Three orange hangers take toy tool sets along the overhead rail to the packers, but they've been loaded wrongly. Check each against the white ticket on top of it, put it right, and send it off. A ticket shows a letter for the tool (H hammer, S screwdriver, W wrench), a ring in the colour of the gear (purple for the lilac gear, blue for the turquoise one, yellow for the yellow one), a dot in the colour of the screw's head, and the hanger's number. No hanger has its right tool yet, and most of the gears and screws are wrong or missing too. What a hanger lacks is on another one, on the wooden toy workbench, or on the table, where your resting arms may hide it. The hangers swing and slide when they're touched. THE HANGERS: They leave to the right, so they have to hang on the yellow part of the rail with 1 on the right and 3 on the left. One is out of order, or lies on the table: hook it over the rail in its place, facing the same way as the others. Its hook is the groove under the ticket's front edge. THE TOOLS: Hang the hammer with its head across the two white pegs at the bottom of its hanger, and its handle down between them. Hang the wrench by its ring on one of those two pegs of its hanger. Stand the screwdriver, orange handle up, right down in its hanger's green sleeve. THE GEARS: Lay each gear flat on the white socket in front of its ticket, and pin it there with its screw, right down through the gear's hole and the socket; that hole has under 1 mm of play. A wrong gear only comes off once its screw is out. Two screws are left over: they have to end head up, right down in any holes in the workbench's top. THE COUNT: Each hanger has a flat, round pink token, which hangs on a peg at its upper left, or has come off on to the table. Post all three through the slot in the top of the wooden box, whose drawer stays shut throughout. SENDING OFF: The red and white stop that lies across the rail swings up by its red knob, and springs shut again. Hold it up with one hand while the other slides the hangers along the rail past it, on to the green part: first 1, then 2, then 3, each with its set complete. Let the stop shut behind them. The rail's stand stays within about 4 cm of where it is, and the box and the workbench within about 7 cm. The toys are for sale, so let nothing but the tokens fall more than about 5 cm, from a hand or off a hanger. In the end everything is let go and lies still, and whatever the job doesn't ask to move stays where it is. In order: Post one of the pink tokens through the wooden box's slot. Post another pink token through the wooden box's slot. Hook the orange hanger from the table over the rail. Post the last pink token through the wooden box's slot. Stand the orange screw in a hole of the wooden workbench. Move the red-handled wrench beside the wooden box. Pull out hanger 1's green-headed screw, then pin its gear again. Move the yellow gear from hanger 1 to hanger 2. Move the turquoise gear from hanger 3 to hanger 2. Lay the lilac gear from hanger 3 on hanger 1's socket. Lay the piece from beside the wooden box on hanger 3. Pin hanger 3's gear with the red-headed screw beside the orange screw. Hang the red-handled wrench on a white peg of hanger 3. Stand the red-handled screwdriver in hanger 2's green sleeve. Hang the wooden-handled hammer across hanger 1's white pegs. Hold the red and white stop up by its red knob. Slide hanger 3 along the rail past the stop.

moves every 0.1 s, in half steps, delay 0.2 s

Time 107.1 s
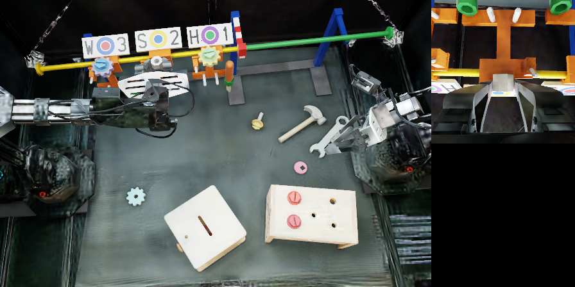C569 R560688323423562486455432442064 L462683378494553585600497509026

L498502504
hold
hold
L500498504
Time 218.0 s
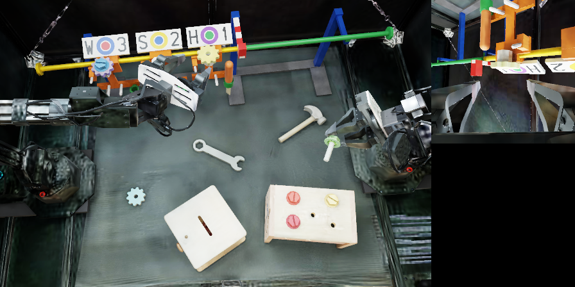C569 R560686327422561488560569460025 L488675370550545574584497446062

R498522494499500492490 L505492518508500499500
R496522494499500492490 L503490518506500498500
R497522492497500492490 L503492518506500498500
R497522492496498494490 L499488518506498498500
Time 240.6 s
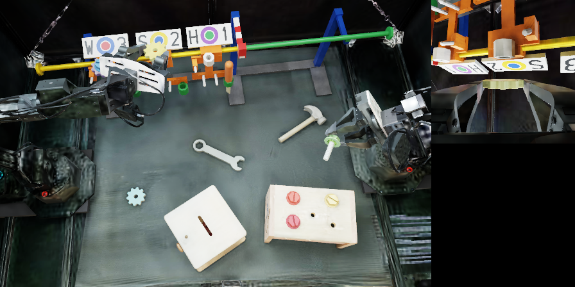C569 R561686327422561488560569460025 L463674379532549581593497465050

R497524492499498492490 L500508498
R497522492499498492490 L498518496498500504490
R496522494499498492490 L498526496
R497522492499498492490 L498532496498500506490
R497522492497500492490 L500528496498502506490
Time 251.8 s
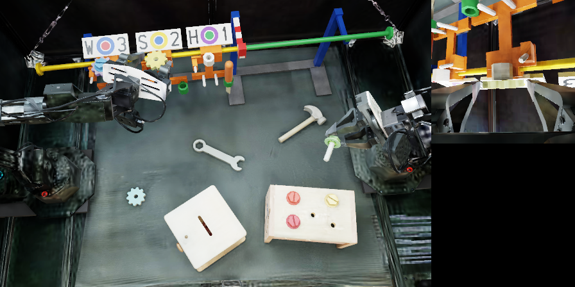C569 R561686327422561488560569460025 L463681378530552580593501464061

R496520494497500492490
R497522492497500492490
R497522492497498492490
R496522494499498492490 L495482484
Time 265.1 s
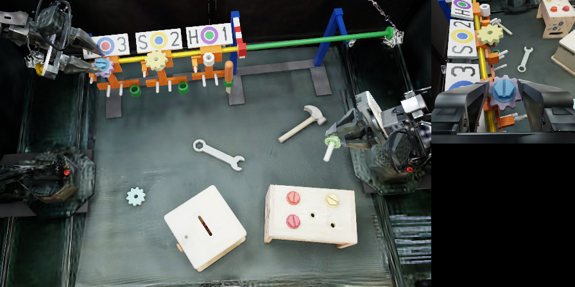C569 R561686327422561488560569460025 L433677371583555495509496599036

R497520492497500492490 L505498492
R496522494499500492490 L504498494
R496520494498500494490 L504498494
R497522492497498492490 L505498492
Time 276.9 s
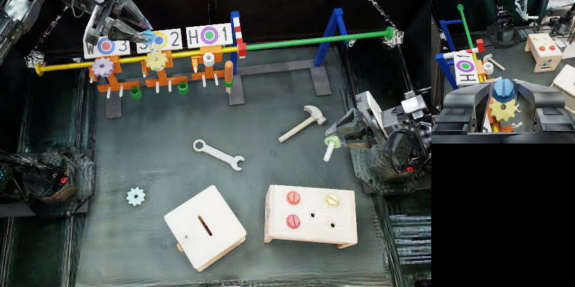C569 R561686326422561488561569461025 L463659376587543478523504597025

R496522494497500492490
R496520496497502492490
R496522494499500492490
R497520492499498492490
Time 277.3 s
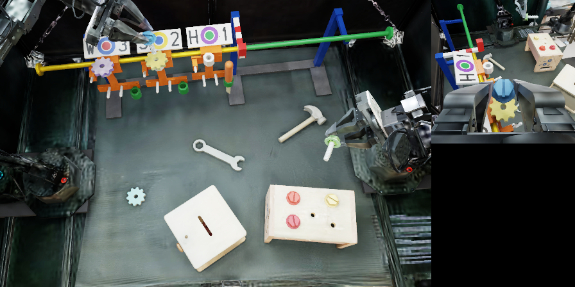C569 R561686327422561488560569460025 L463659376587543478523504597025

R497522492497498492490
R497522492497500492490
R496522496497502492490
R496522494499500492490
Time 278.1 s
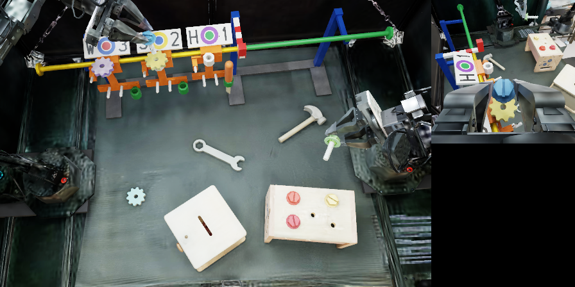C569 R561686327422561489560569460025 L463659376587543478523503597025

R496522494497500492490
R496522494497500492490
R496520494498500494490
R496522494499500492490 L502506496506502504490
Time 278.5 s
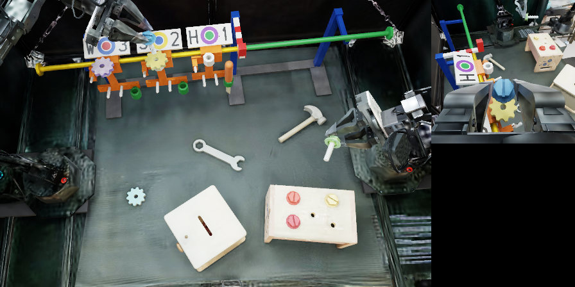C569 R561686326422561488560569461025 L463659376587543478523503597025

R496522494499500492490 L504512496512500507490
R497520492496500494490 L504512496514500507490
R497520492496500494490 L504514496514500507490
R497522492497498492490 L504516498513500509490
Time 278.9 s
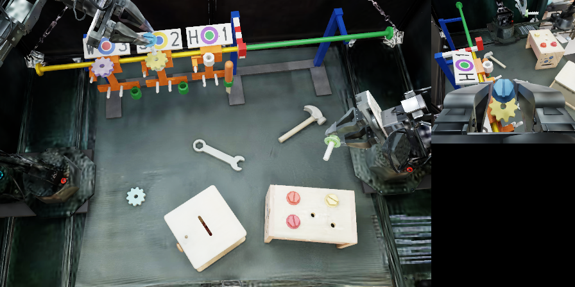C569 R561686327422561489560569460025 L464661375586547480523499597025

R497520492497498492490 L504514498513500509490
R496520494496500494490 L504510498510500505490
R496522496499500492490 L500506502
R496520494499500492490 L498502504
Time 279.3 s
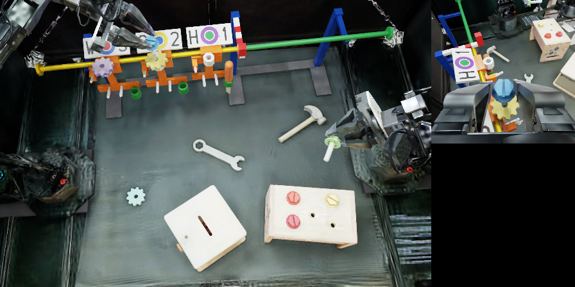C569 R561686326422561488560569460025 L465663374584551483524493597025

R496522494497500492490
R497522492497500492490
R496522494497500492490 L498500504
R496522494499500492490
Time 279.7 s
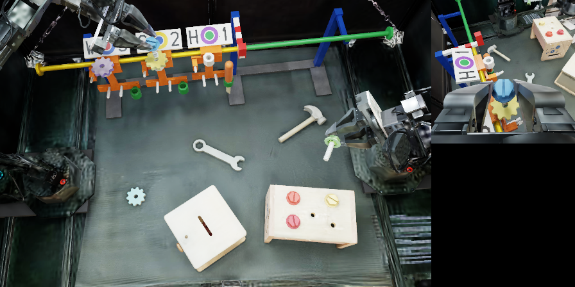C569 R561686327422561488560569460025 L465663374584551483524493597025

R496522494499500492490
R497520492496498494490
R497522492497498492490
R496522494497500492490
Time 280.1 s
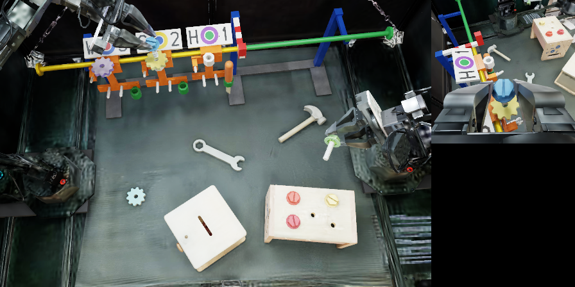C569 R561686326422561488560569461025 L465663374584552483524492597025

R496522496497500492490
R496520494499500492490
R494520496498500494490
R496520494496500494490
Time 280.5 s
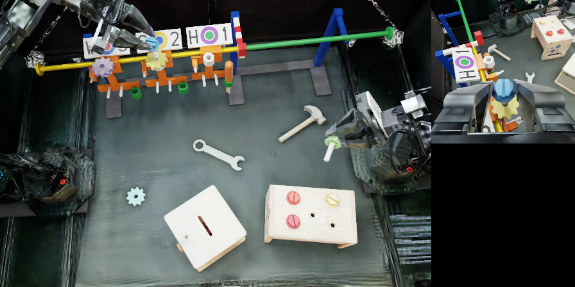C569 R561686327422561488560569460025 L464663374584552483524492597025

R496522494497500492490
R496522494497500492490
R496522494499500492490
R496522494499500492490
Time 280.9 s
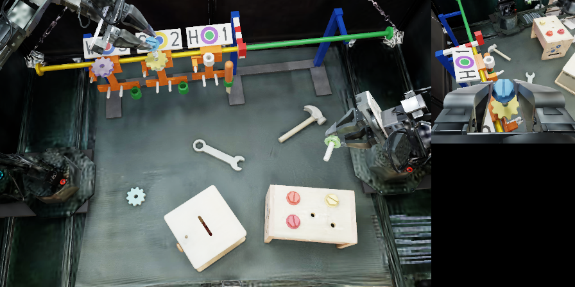C569 R561686326422561488560569460025 L464663374584552484524492597025

R496522494499500492490
R497522492497500492490
R497520492496498494490
R497522492497498492490
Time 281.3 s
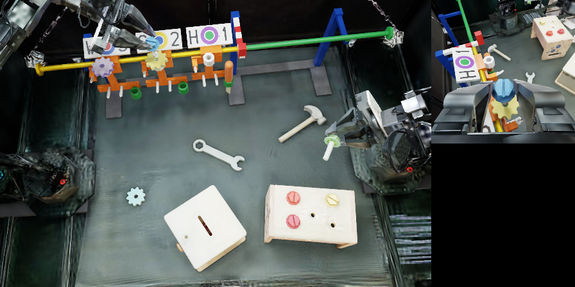C569 R561686327422561489560570460025 L464663374584552484524492597025

R496522494497500492490
R496522494497500492490
R496520494499500492490
R496522496499500492490
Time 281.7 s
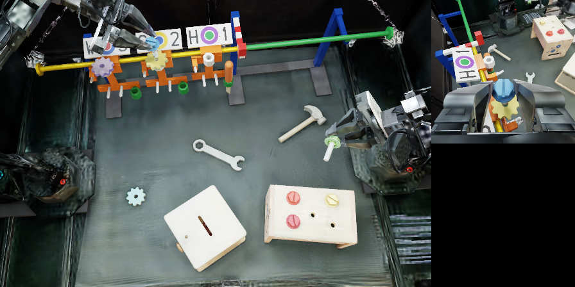C569 R561686326422561488560569461025 L464663374584552484524492597025

R496522494497500492490
R496520494497500492490
R496522494497500492490
R496522494499500492490
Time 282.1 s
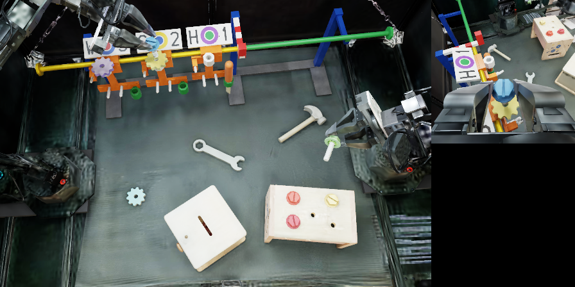C569 R561686326422561488560569460025 L464663374584552484524492597025

R496522494499500492490
R496522494499500492490
R497522492497498492490
R497520492497498492490
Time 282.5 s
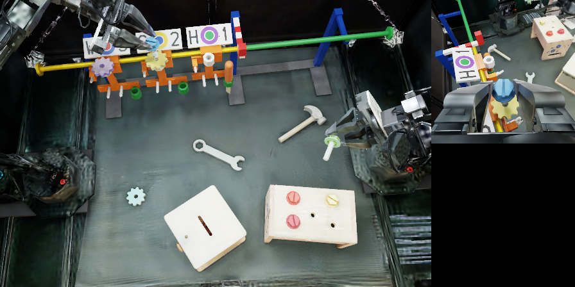C569 R561686327422561489560569460025 L464663374584552483524492597025

R494520494496500494490
R496522496499500492490
R496520496499500492490
R496522496499500492490
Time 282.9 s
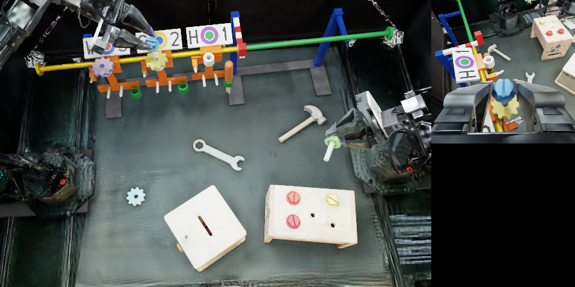C569 R561686326422561488560569461025 L464663374584552484524492597025

R496522496499500492490 L500502498
R496522496499500492490 L498502496
R496522496499500492490 L498500496
R496520496496500494490 L498504496
R496522494497500492490 L500504498
R496522494497502492490 L500504498
R496522494497500492490 L500504498
R497522492499498492490 L498504498
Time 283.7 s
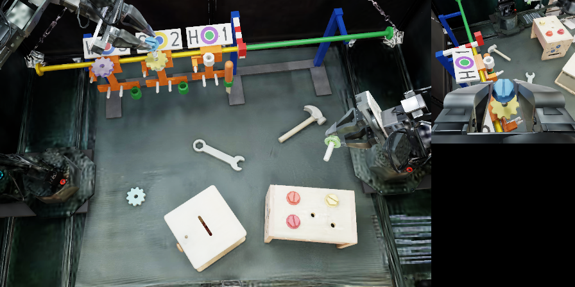C569 R561686327422561489560569460025 L464663374584552484524492597025

R494522494499500492490 L500504498
R496520494499500492490 L500504498
R497520492496500494490 L500504498
R497522492497498492490
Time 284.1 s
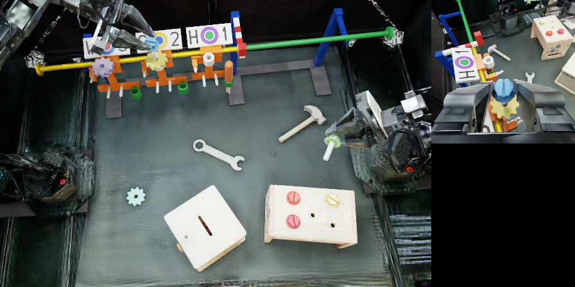C569 R561686327422561489560570460025 L464663374584552484524492597025

R497522492497498492490
R496520494496500494490
R494520494496500494490
R494520496496500494490
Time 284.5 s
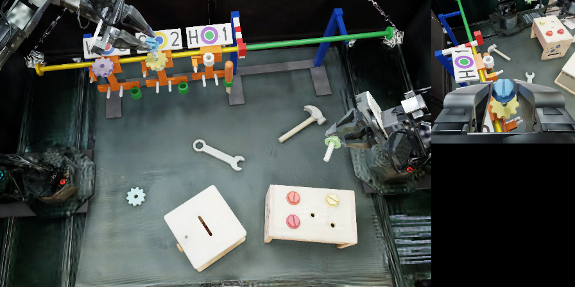C569 R561686326422561488560569461025 L464663374584552484524492597025

R496522496497500492490
R496522496499502492490
R496522494499500492490
R497522492499498492490
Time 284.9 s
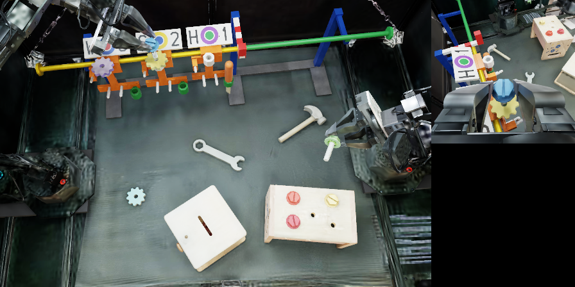C569 R560686327421561489560569460025 L464663374584552484524492597025

R496522494499500492490
R496522494497500492490
R497522492497498492490
R496522494497500492490
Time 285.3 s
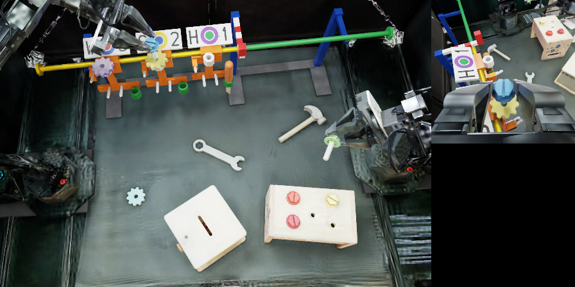C569 R560686327422561488560570460025 L464663374584552484524492597025

R496522494497500492490
R496522494499500492490
R496522494497500492490
R496522494497500492490
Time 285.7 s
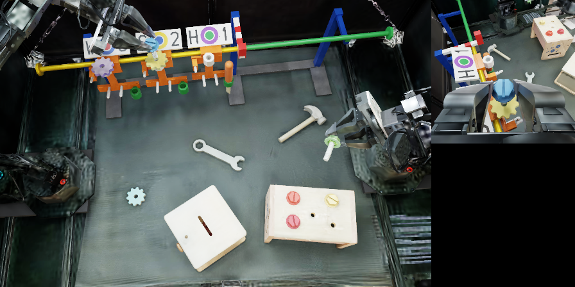C569 R560686327422561488560570460025 L464663374584552484524492597025

R496524494497500492490
R496522494499500492490 L500508500
R496522496499500492490 L500514500
R496522494499500492490 L500514500
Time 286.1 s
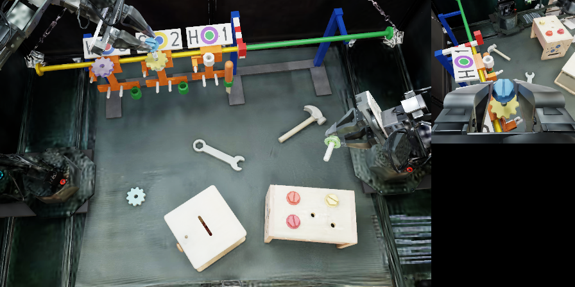C569 R560686327422561488560569460025 L464664374584552484524493597025

R496522494499500492490 L500514502
R496522494497500492490 L500514502
R497522492497498492490 L500514500
R497520492497498492490 L500510500
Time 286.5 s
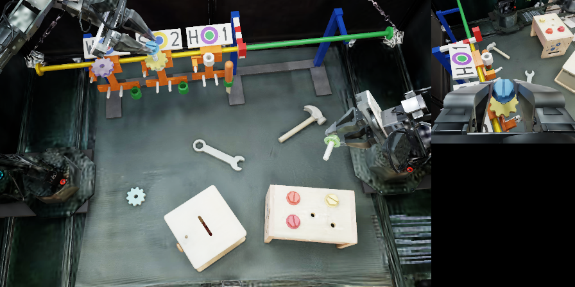C569 R560686327422561488560570460025 L464667374584552483524493597025

R496522496499500492490
R496522496499500492490
R496522494499500492490
R496522494497500492490
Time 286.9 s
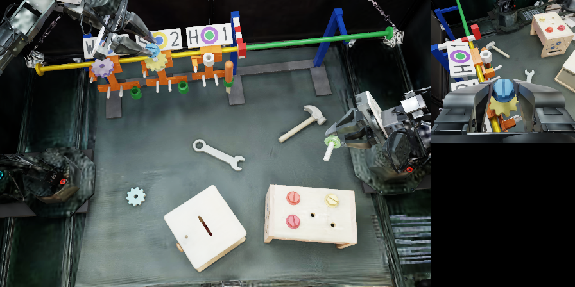C569 R561686326422561488560570461025 L464668374584552483524493597025

R497522492497500492490
R496522494497500492490
R496522494499500492490 L500496502
R496520494497500492490
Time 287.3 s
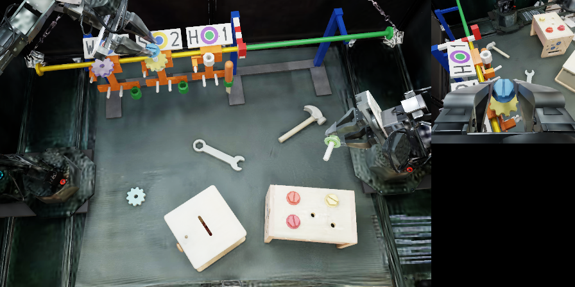C569 R561686327422561488560569460025 L464668374584552483524492597025

R496520494497500492490
R497522492499498492490
R496522494499500492490
R496520494498500494490
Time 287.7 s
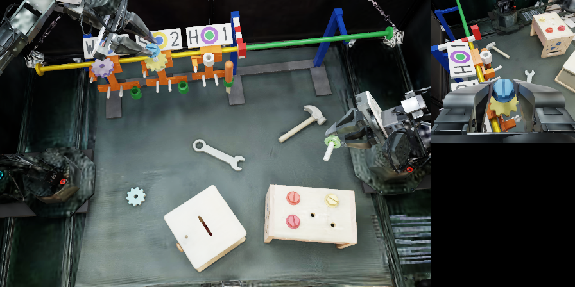C569 R561686326422561488560569460025 L464668374584552483524492597025

R497522492497498492490
R497522492497498492490
R496520494497500492490
R496522496499500492490
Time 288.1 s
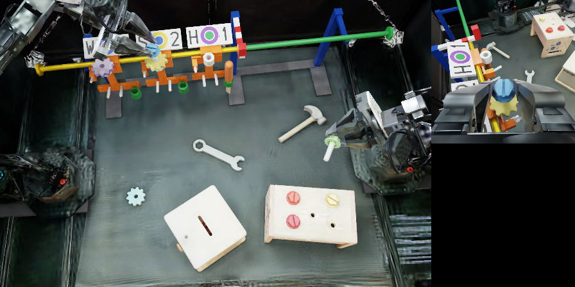C569 R561686326422561488560569461025 L464668374584552483524493597025

R496520494496500494490
R496520494496500494490
R496518494496500494490
R496522494499500492490
R496522494499500492490
R496520494499500492490
R497522492497500492490
